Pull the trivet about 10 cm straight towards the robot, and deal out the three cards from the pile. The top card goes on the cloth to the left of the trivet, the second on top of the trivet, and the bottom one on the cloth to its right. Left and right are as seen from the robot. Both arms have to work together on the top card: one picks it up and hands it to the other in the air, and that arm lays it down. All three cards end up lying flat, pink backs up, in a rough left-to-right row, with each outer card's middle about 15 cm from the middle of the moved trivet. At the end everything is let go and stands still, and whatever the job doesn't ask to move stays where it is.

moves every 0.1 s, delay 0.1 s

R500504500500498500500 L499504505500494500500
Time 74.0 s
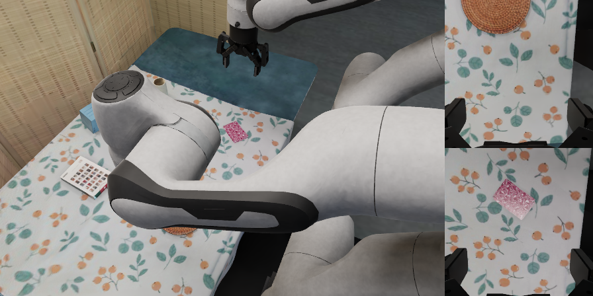C552 R520658444499600500590501457085e628574396 L470658333500600500590501456085e577574282

R500508500500496500500 L499509510500488500500
R500517500500491500500 L498515517500481500500
R501526499500487500500 L498521523500476499500
R502535499500484499500 L498527526500474499500
R502540499500482499500 L497530526500472498500
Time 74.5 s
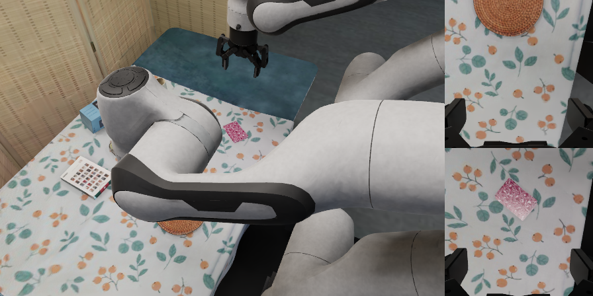C552 R519660444498600500593502464085e628574396 L469659337498600500596502473085e576573284

R502542500500481498500 L497530525500472498500
R502542501500481498500 L497530524500471498500
R502541501501480498500 L497529524501471498500
R501541501501480498500 L497528524501471498500
R502540501501480498500 L497527524501471498500
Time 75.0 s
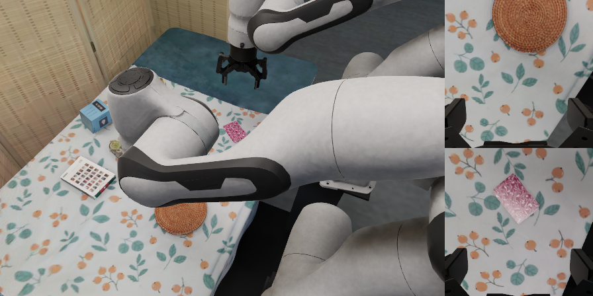C552 R520673443498600499599502484085e626572400 L469667346498600500600502507085e570570291

R502540501501480498500 L497527525501471498500
R502540502501480498500 L497527525501471498500
R502541501501480498500 L496526526501471498500
R502541501501481498500 L496526527501471498500
R503541501501481498500 L495525528501471498500
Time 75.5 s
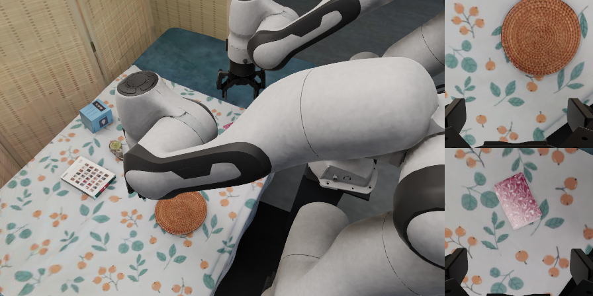C552 R520686443498600499600502507085e620570404 L468676354498600499591502542085e564568297

R503541501501480498500 L495525529501472498500
R503541501501480498500 L495525529501472498500
R503540500501481498500 L495525529501471498500
R503538500501482497500 L495524528502472497500
R502529500501486497500 L496519522502479497500
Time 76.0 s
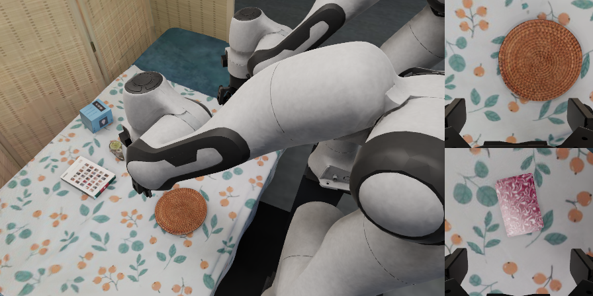C552 R520698443498600499596502528085e611567409 L468683363498600499571503570085e557567303

R502523501501489498500 L496517520502482497500
R502518501501491498500 L496515517501484498500
R502515501501492499500 L497514517501485498500
R502514501501493499500 L497513515501487499500
R503512500501494499500 L497511512501490499500
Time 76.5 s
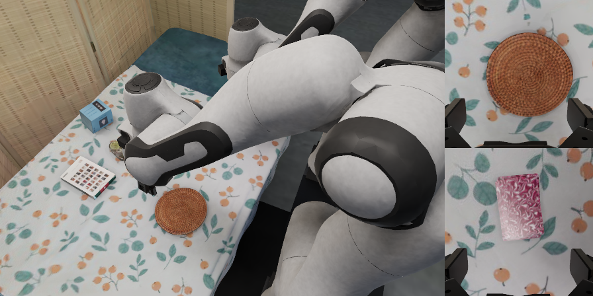C552 R520704443499600500593501537085e604566412 L467688369499600499555501584085e550566306

R503512500500494499500 L497511511500491499500
R504512500500494499500 L497511510500491499500
R503512500500494499500 L497511511500490499500
R504512500501495498500 L497511510500491499500
R503511500501496498500 L496510507499494499500
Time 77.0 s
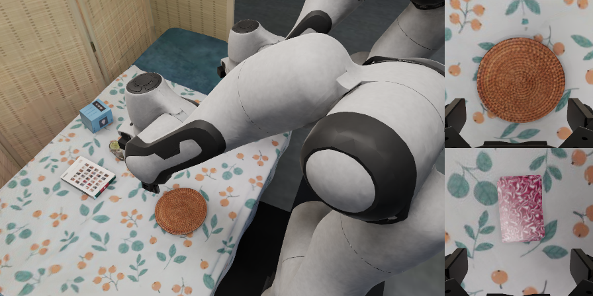C552 R520706444499600500591501541085e602566413 L467690372500600500545500589085e547566308

R503510500501496499500 L496508505499496499500
R503508500501497499500 L496507504
R503508500501497499500 L497506503
R503507500501497499500 L497505503
R503507500501497499500 L497505502
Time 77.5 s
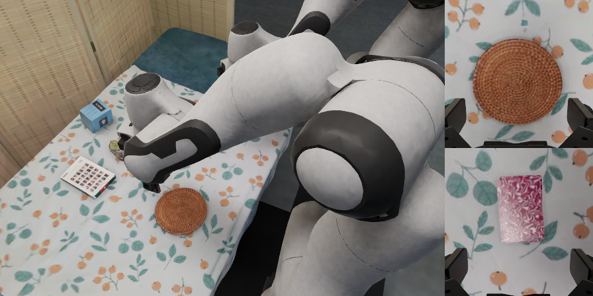C552 R520706444499600500591501542085e601566414 L467691372500600500542500591085e545566308

R503507499 L498505503
R502505499 L498504502
R501503500 L499503501
hold
hold
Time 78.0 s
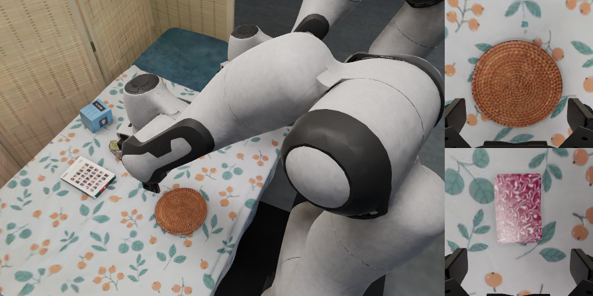C552 R520708443500600500590500544085e599566414 L466692373501600500541500591085e543566309

hold
L501498499
hold
hold
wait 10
L502501499
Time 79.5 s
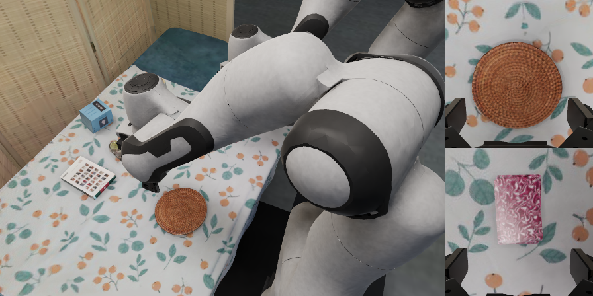C552 R520708444500600501590500544085e599566414 L466692373500600500541500591085e543566309

L502501499
L502501499
R501503500499499500494 L498506500
R501507500499499500494 L493511502
R501514500499498500495 L485523506
R501521500 L477534510
R502524499500498499500 L475538513
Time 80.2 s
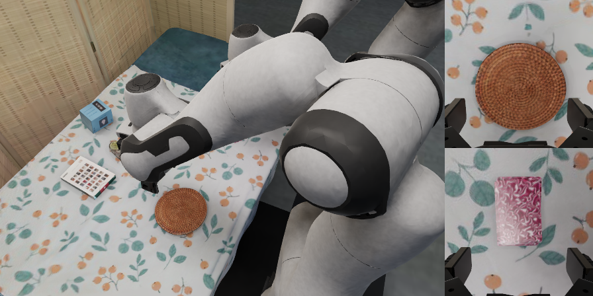C552 R520709444499600501589501545079e598566415 L465693373498600498541503591085e541567309

R503530498 L473545517503500497500
R502534498499497498500 L472548520503500497500
R502537498499497499500 L471549520503499497500
R502536499499497499500 L473552519503499497500
R502533498 L475552516503499496500
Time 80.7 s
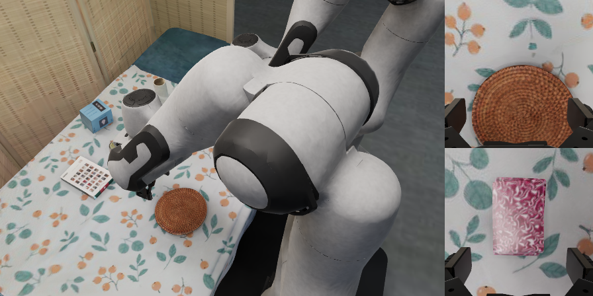C552 R520716445499600501587500549079e589566417 L458706375497600497542504591085e524570312

R502528498 L478549514503499497500
R501522498499500499500 L482542513502499497500
R500518499 L486536512502499498500
R499515500 L488530511
R498514500 L489526509
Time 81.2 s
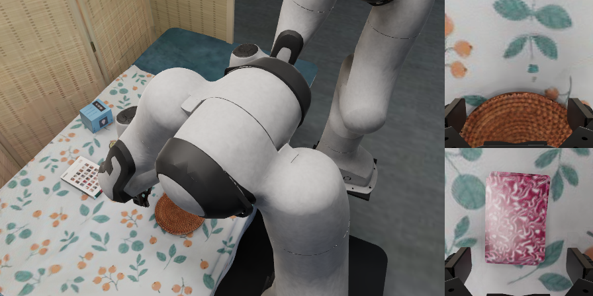C552 R521724444500600501586500551079e579568419 L454720377500600499542501591085e508576315

R498513500499501499500 L489523507
R498513500 L490521506
R498512500 L490518506
R497512499 L490518505
R497512498500501499500 L490519505
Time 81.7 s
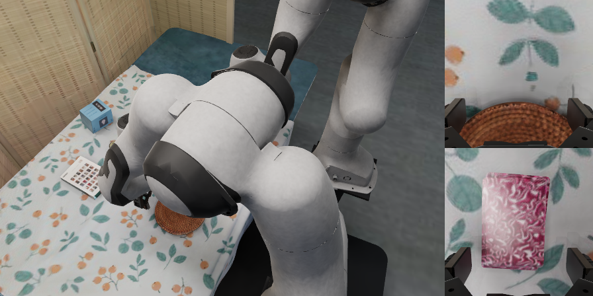C552 R521725445500600500585500552079e576568420 L453724378500600499542501591085e504579316

R497513497 L491520505
R498512497 L491519505
R498511498 L492516505
R498510498 L491514505
R498509498 L491512505
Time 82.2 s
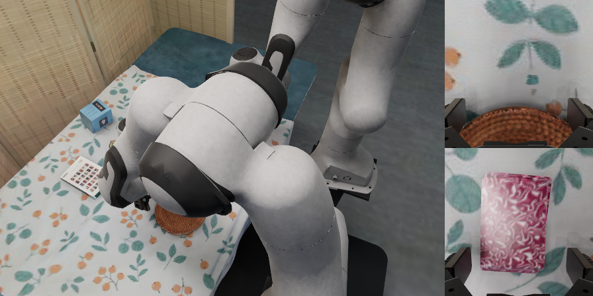C552 R521727445500600500585500552079e574569420 L453727378500600499542501591085e502580317

R497508498 L491511505
R498508498 L491511505
R498507498 L493511504
R499506499 L495509503
R499503500 L497505502
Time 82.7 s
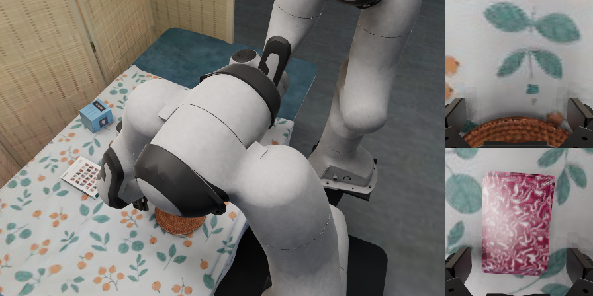C552 R521728444500600500586500552079e572570420 L452729379500600500541500591085e500581318

L499501501
L500497500
R500498500 L500496499
R501498500 L501496499
R501498500 L501496498
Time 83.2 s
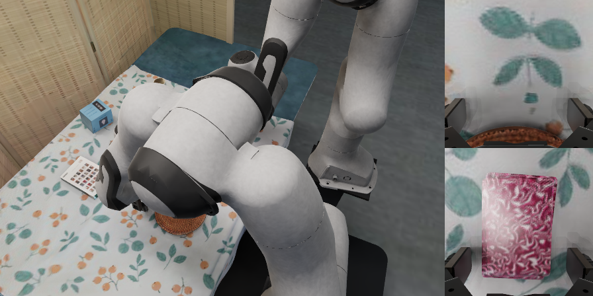C552 R521729444501600500586499551079e570570420 L451730380501600500541500591085e498583319

R501498500 L501496498
R501498500 L501496498
R501498500 L501496498
R501498500 L501497498
R501498500 L502498498
R501498500 L503499498
R501498500 L504500497
R501498500 L504500497
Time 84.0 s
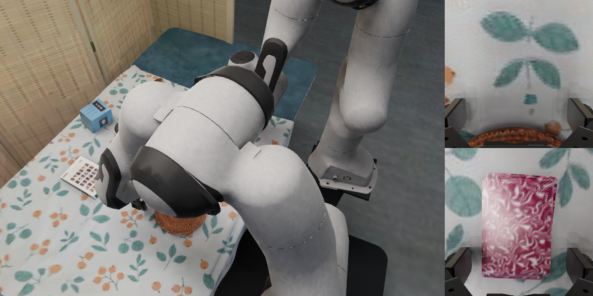C552 R521729444501600500586499551079e570570420 L450729380500600500541500591085e499583319

R501498500 L503500497
R501498500 L502500498
R501498500
R502499499
R502499499
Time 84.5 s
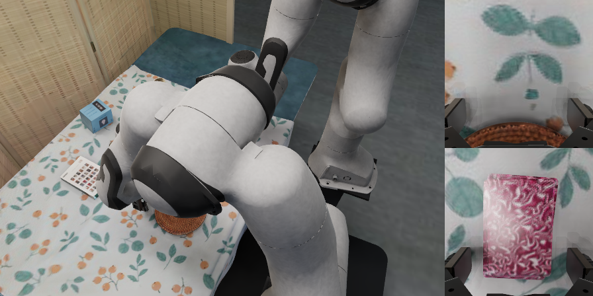C552 R520729444500600500586499551079e570570420 L451730379500600500541500591085e499582318

R503500499
R502500500
hold
hold
hold
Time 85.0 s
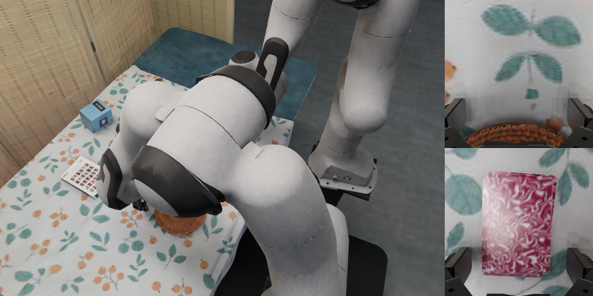C552 R521729444500600500586500551079e571570420 L451729379500600500541500591085e499582318

hold
R500500500500499500463 L504503498
R500500500500499500463 L509507496
R500500500500499500466 L520507491
R500500500500500500480 L529506488
R501501500500500500490 L534503486
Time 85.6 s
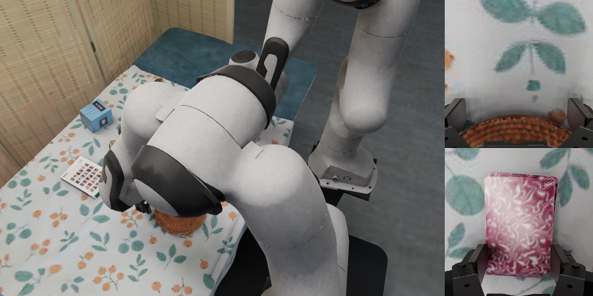C552 R520729444500600500585500552052e571570420 L455731378502600499541500591085e500582318

R501501500500500500490 L537500484
R501501500500500500490 L536497483
L534497483
L528498486
L522498489
